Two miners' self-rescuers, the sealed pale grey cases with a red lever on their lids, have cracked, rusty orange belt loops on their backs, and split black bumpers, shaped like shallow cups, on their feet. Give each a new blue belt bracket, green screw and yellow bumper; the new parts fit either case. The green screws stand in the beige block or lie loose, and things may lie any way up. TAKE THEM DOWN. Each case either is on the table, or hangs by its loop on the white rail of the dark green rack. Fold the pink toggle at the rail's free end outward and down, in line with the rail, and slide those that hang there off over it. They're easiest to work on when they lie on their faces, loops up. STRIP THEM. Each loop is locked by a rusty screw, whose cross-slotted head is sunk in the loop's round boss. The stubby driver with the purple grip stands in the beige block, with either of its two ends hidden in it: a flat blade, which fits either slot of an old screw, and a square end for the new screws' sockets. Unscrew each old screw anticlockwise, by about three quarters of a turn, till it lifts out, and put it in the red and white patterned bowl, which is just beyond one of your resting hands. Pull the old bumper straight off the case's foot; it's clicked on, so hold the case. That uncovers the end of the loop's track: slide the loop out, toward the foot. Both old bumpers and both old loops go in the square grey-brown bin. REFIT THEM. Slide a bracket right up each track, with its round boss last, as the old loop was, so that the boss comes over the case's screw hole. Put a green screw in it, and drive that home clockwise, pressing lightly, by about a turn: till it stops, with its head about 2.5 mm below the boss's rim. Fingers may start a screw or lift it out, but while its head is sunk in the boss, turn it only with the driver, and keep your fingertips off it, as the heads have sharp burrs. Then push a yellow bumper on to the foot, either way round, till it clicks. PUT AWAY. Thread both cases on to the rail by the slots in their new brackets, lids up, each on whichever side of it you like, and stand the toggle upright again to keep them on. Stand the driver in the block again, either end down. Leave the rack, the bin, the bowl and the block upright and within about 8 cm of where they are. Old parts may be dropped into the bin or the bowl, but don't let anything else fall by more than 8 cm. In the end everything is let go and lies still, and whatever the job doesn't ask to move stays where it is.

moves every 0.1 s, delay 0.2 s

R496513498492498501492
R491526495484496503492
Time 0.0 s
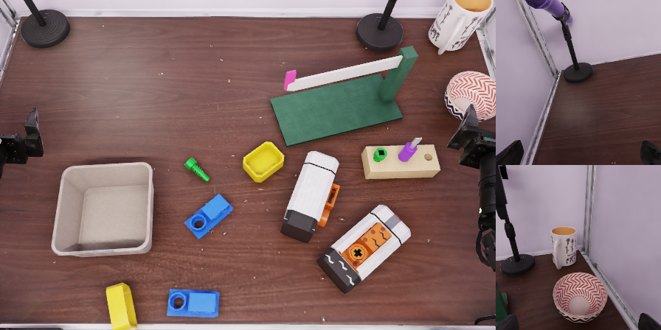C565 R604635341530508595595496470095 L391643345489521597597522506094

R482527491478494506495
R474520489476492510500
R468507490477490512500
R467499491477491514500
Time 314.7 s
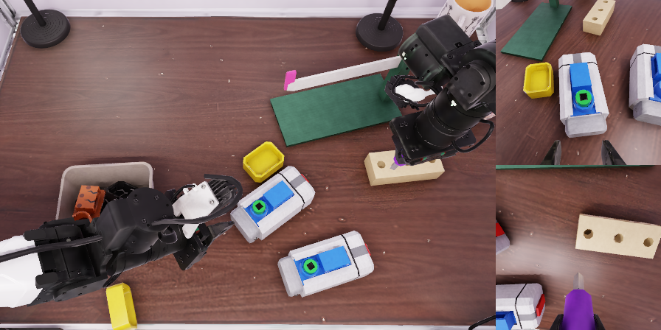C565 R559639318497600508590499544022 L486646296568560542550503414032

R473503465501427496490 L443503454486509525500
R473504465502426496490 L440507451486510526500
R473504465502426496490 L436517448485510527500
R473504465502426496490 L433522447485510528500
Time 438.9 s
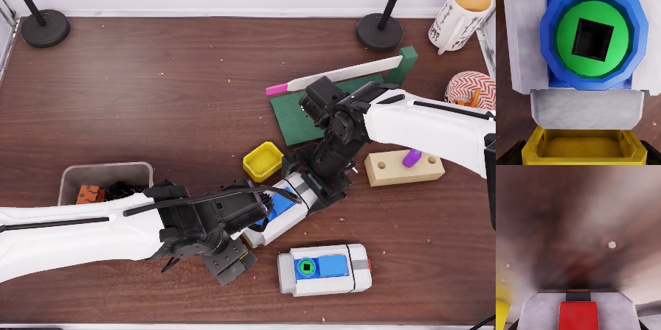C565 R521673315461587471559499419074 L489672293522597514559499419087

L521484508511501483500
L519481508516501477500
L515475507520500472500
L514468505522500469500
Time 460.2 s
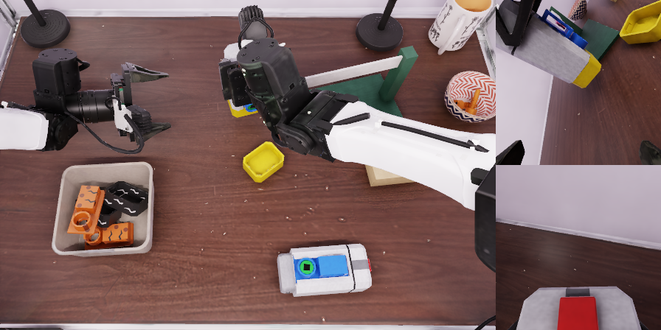C565 R496633367473541587596501530074 L461653358592527527495579439093

R499505500
hold
hold
R500497500
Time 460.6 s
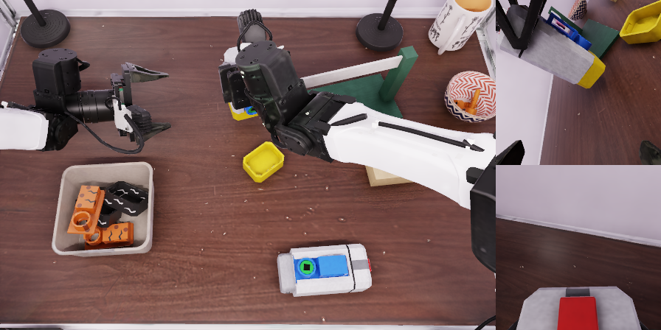C565 R496636367473542586595500530074 L461653358592527527495579439093

R500497500
R500497500
R500497500
R500497500
R501496501
R502496501
R503497502500501501490
R503496502
R504496502
R504496502
R504496502
R503496502
R503496501
R502496501
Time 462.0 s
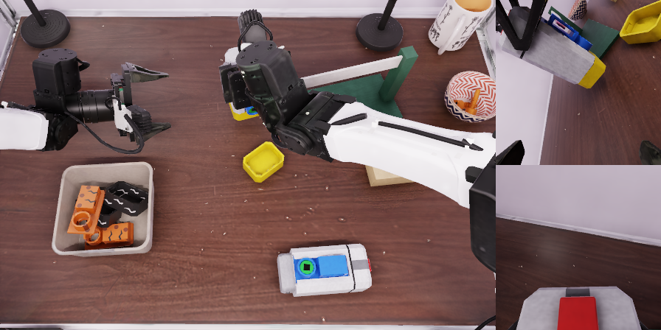C565 R497636367473542587596500530074 L461653358592527527495579439093

R501496501
R501496500
R500496500
R500496500
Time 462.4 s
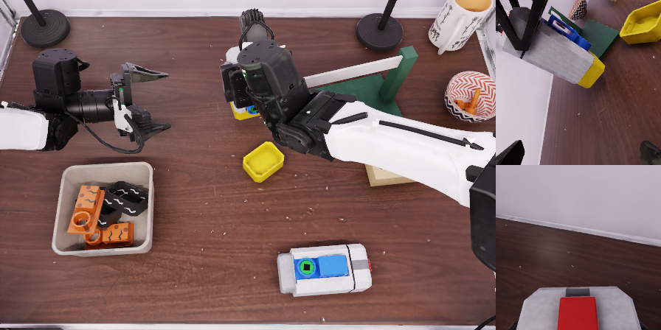C565 R497636368474543587596500529074 L461653358592527527495579439093

R500496500
R500496500
R500496500
R500496500
R500496500
R500496500
R501496500
R502495500
R502495501501501501490
R503495501
R503495500
R502495500
R502495500
R502495500
R502495500
R502495500
R502496500
R502499500
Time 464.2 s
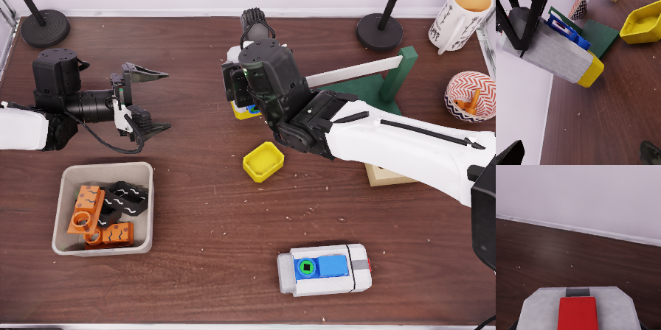C565 R498635368474542587596500529074 L461653358592527527495579439093

R501502500
R501504500
R501504500
R501504500
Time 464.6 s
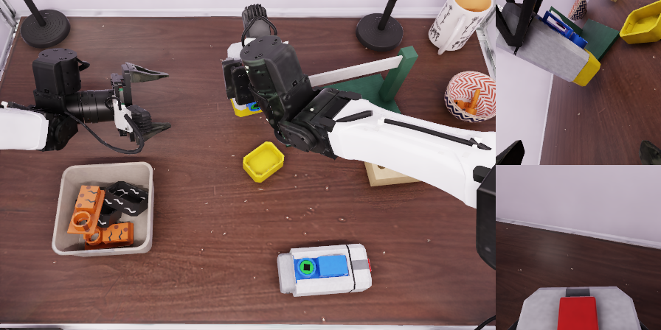C565 R498634368473542587596501529074 L461653358592527527495579439093

R501504500
R501504500
R501503500
R500502500
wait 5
R500502500
hold
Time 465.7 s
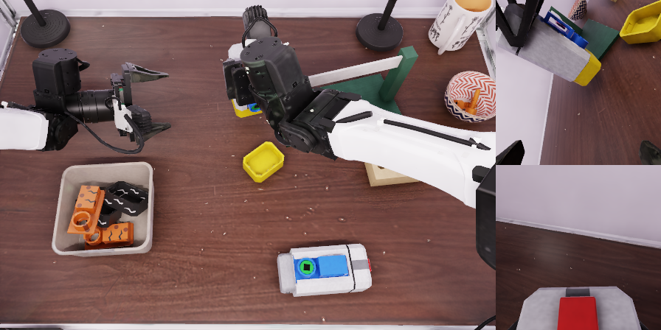C565 R498634368474542587596501528074 L461653358592527527495579439093

R501502500
R502502501
R502502501
R502502501
R502501501
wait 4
R502500500
hold
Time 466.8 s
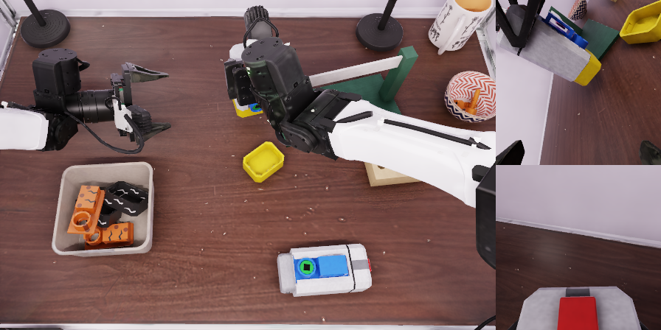C565 R499635368474542587596501528074 L461653358592527527495579439093

R502499500500500500490
R500497500
R499496499
R499496499
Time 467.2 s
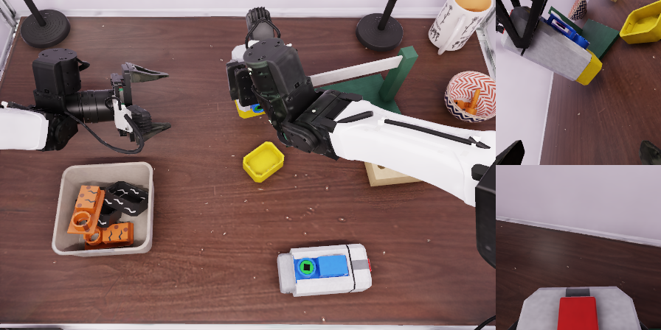C565 R500635368475542587596500527074 L461653358592527527495579439093

R499496499
R499496499
R499496499
R499496499
R499497499
R499497499
R499497499
R499497499
R499498499
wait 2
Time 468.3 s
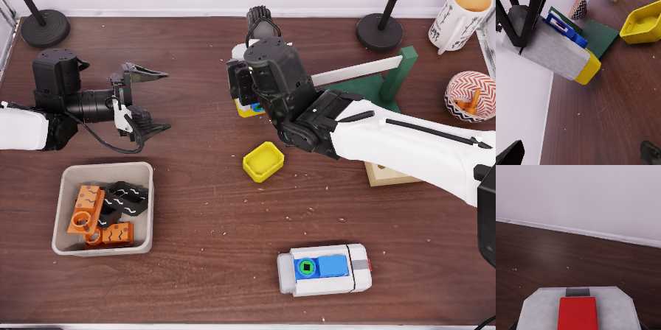C565 R500634368475542587596501527074 L461653358592527527495579439093

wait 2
R500501500
R501501501
hold
R502501500
R502501500
R503501501499501499490
R503501501
R503501501
R503501501
R503501501
R503501501
R503501501
R503500501
R503499502
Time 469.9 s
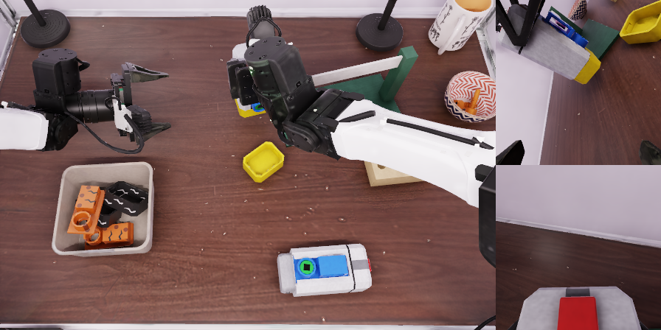C565 R500635368475542587596500527074 L461653358592527527495579439093

R502499502
R502499501
R502499501
R501498501
R500498500
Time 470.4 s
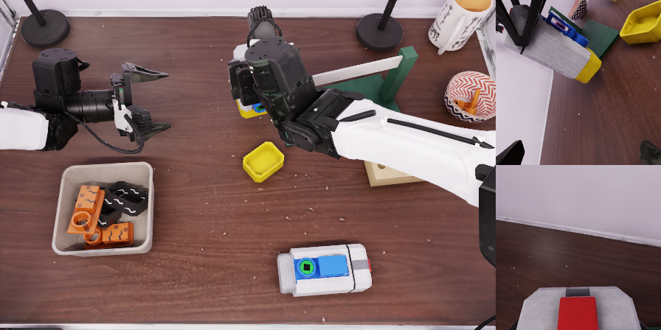C565 R501635368476543587596500527074 L461653358592527527495579439093

R499497500
R499497500
R500497500
R500497500
R503497501
R505498502
R507498503501501501490
R508501503
R509505503500502500490
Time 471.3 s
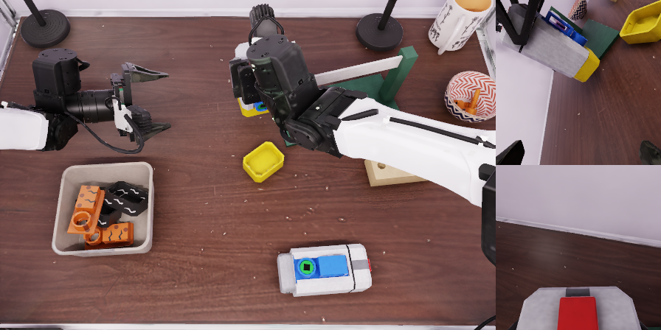C565 R502633369476542587596500526074 L461653358592527527495579439093

R509506502
R510506502
R510506502499502499490
R509506502
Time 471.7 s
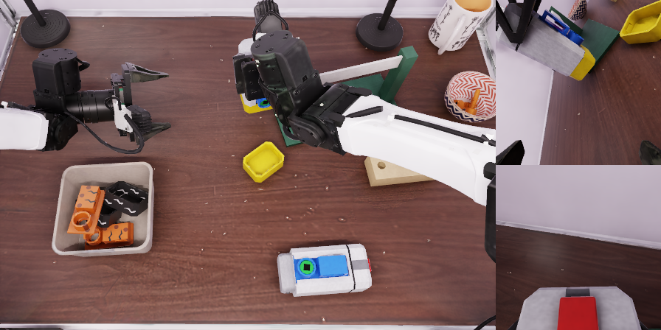C565 R503633370477542588597500525074 L461653358592527527495579439093

R508507501
R506506500
R505506500
R505506500
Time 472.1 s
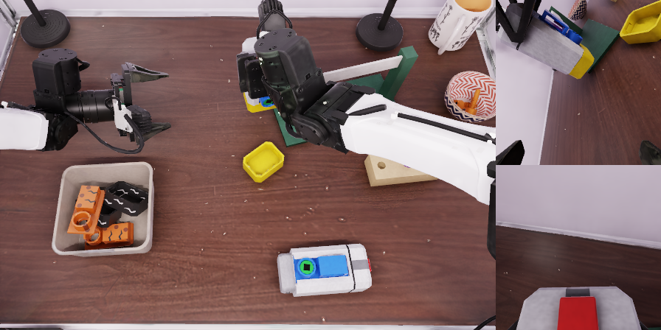C565 R504633370478543588597500524074 L461653358592527527495579439093

R505506500
R505506500
R503506500
R500505500
R498504499
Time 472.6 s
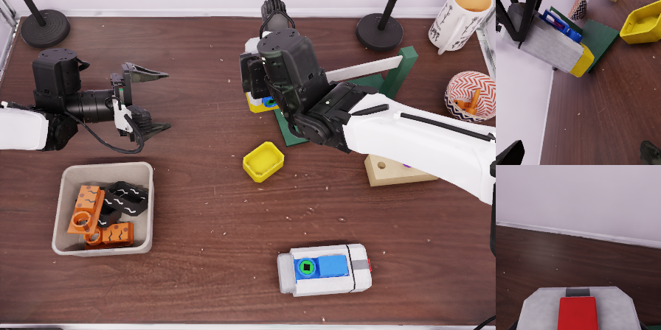C565 R506634370479543588597500523074 L461653358592527527495579439093

R497502499
R497502499
R497501499
R497501499
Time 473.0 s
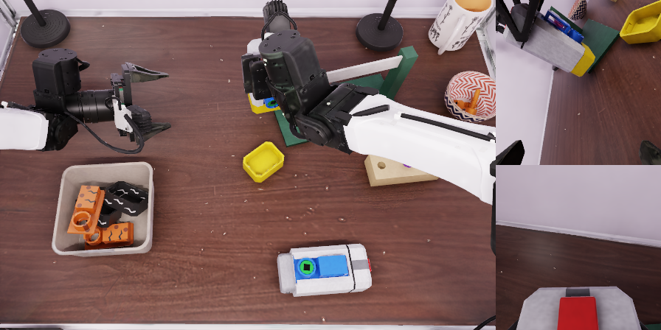C565 R506634370479543588597500523074 L461653358592527527495579439093

R497502499
R498502499
R499502500
R499502500
R499502500
R499502500
R500502501
R499502500
R499502500
R499502500500499500490
R500501501
R503501502500498501490
R505501502500497501490
R507502502500496500490
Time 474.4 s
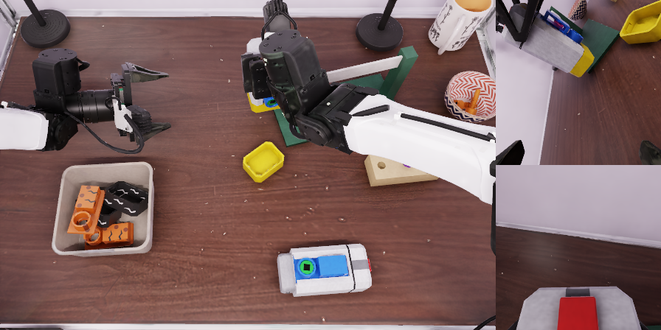C565 R506634371479542588597500523074 L461653358592527527495579439093

R511500503500496500490
R513495504501496500490
R513491504502496501490
R513488503502496501490
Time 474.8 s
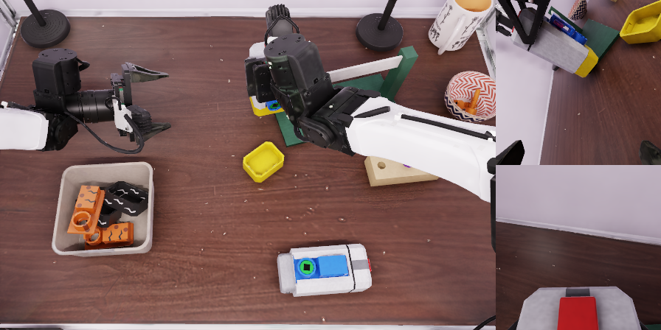C565 R508637371478544587597500525074 L461653358592527527495579439093

R513488502502496501490
R516490503501496501490
R518492504501496501490
R522493505501496500490
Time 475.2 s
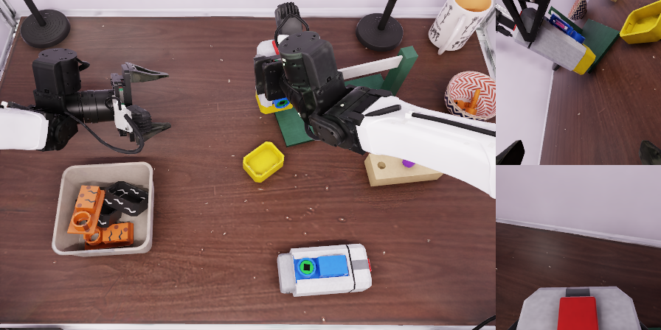C565 R511636372475542587596501527074 L461653358592527527495579439093

R525494506501497500490
R527494506501497500490
R527494506501497500490
R528494506500496500490
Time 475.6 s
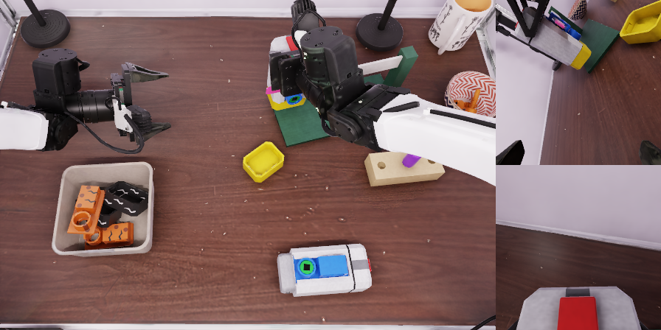C565 R519636374475542587596501527074 L461653358592527527495579439093

R528495506500496500490
R528495506500496500490
R527495506501496500490
R526495505501496500490
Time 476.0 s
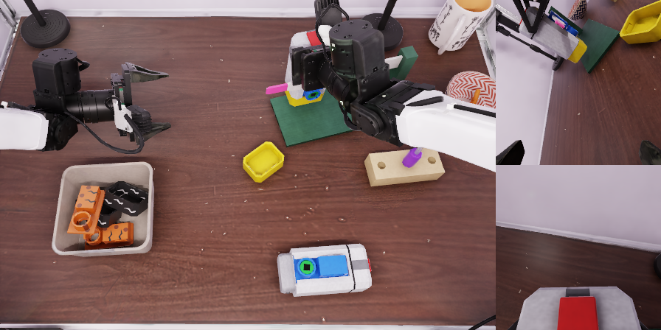C565 R528636377475543587596501527074 L461653358592527527495579439093

R526495505501496500490
R527495505501496500490
R528495506501496500490
R527495505501496500490
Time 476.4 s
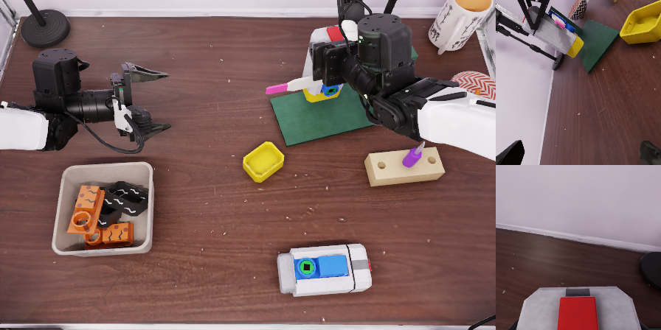C565 R537636380475543587596501527074 L461653358592527527495579439093

R527495505501496500490
R524496504501496500490
R521497504501497500490
R514498502501497500490
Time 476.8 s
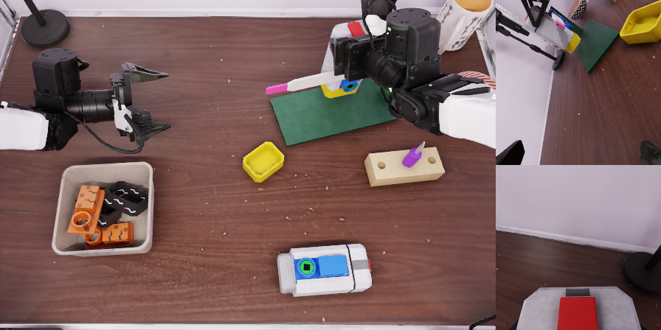C565 R547636382476543587597501526074 L461653358592527527495579439093

R507500500
R503500498
R503500498
R503500498
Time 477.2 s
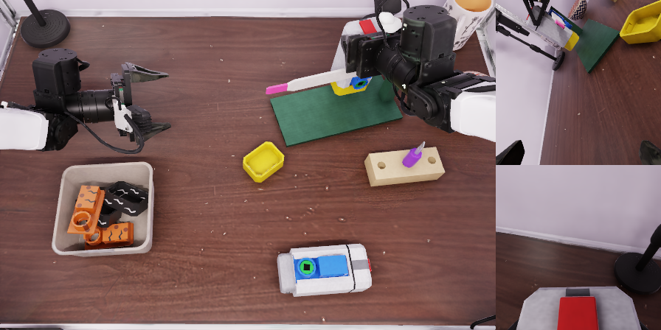C565 R550636383475542587596501527074 L461653358592527527495579439093

R503500499
R503500499
R503500499
R503500499
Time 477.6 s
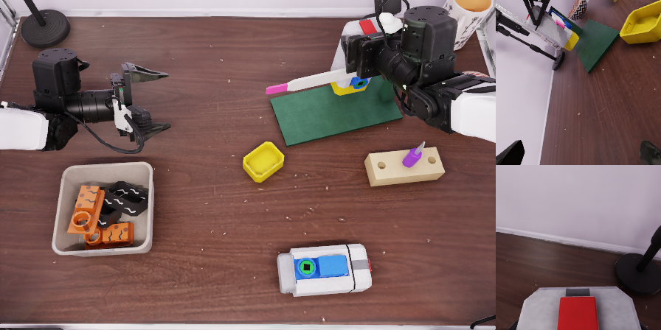C565 R550636383475542587596501527074 L461653358592527527495579439093

R503501499
hold
R498500498
R497500498
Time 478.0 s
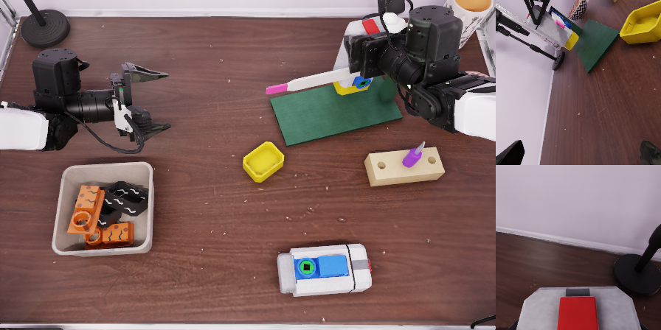C565 R551636383474542587596501528074 L461653358592527527495579439093

R497500498
R498500498
R498500498499500500522 L503496493493499501500
R498500499499500500522 L506493485485498502500
R498501499499500500520 L514477471478496503500
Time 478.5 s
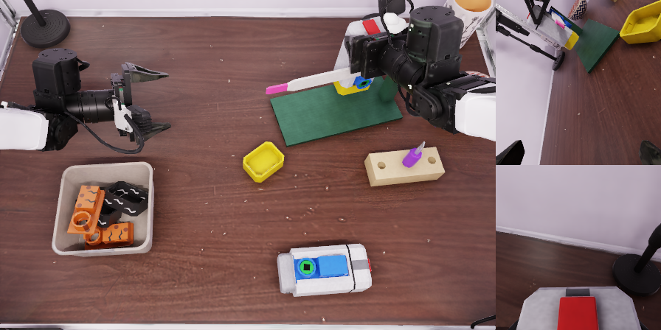C565 R551636383474542587596501528074 L461653358592527527495579439093

R499509498496500499500 L522461459473495503500
R500519493493500498500 L534463444470494503500
R500521488492500498500 L539476437467492503500
R504515478493500498500 L541500430463490505500
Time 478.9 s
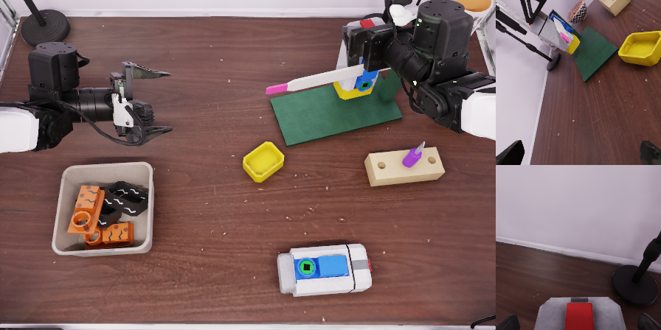C565 R551630384473536589596501528094 L466641349592532525496569427093

R508509468493500498500 L541514429461488506500
R506504460494500498500 L540516430462486507500
R501500459497499499500 L539512432465485507500
R484517454497495499500 L541506434470484506500
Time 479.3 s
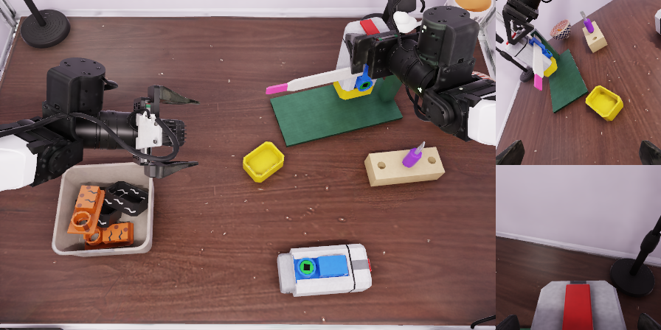C565 R553628377473537589596501528094 L482639325589542516497543410093

R471537451495492499500 L542503435472484505500
R458554448494490498500 L542508440477485503500
R453558447494489498500 L541513445480486500500
R452556447496490499500 L536532454484488500500
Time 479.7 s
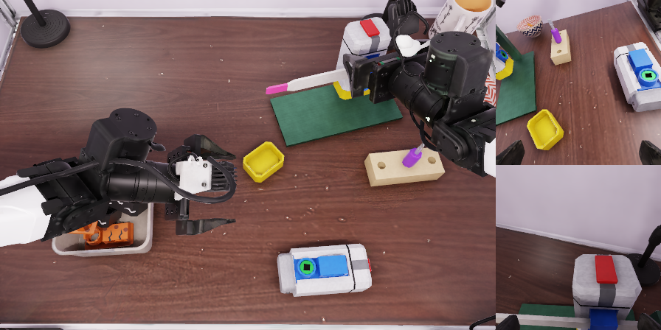C565 R545631362465538586593501538094 L497639301587549510501518402093

R453553448497490499500 L533546461487490499500
R454555449496490499500 L525558472490492501500
R455562448495490497500 L517557478492494503500
R461564451493491496500 L510535488496496501500
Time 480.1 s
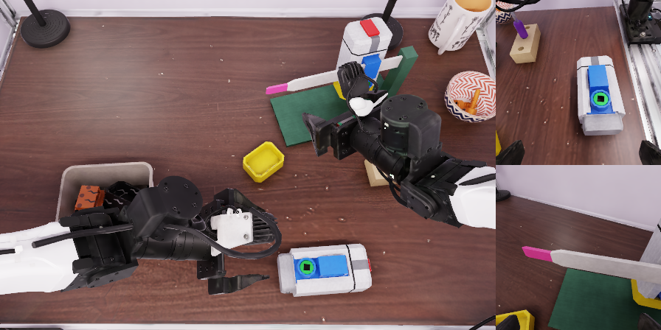C565 R528644343451539578585501553094 L507652284584554506506503400093

R467562454493492495500 L508516495499498499500
R480551467494496494500 L506505498
R490543476494498494500 L505504497
R501533487495501494500 L504505497
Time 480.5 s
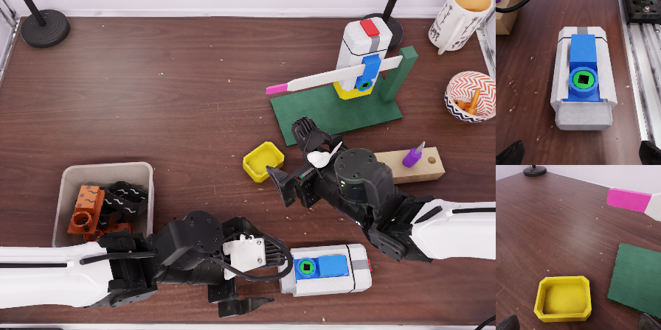C565 R513658328442543569577501564094 L508660280582556506508500400093

R507528493495502495500 L503507497
R509526496495503495500 L502507497
R510527496495503494500 L502507498
R510528495495503494500 L502508498
